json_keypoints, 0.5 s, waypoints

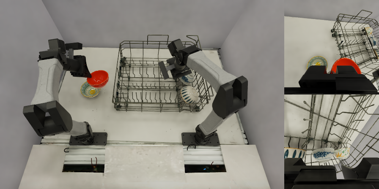R 370 -230 177, 43 -12 -89, 87 34 37, 65. L 280 292 200, 48 -40 -78, -24 -92 32, 4. Camera -193 15 858, 49 0 -87, 0 -100 0
{"right": {"points": [317.9, -215.3, 284.4, 333.0, -244.4, 161.5, 406.2, -216.0, 192.8]}, "left": {"points": [223.4, 340.4, 294.2, 277.6, 281.4, 204.1, 283.3, 303.3, 196.4]}}

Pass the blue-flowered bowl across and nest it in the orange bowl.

{"right": {"points": [327.5, -237.7, 274.5, 322.8, -277.0, 153.6, 401.4, -251.9, 171.9]}, "left": {"points": [218.8, 350.3, 265.7, 286.0, 304.6, 176.8, 290.6, 323.6, 172.7]}}
